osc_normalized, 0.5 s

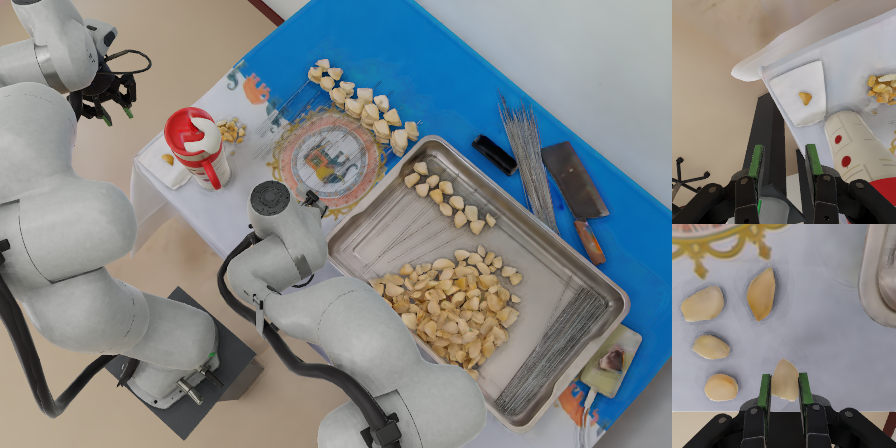R 285 264 50, -5 0 -100, -3 -100 0, 27. L 268 690 197, -8 -16 -98, 89 -46 0, 41. Camera 133 -17 1363, 20 17 -97, 64 -77 0

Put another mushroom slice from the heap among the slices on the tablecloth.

[-0.007, 0.024, -0.081, -0.004, 0.003, 0.001, 0.40, 0.000, 0.000, 0.000, 0.000, 0.000, 0.000, 0.10]
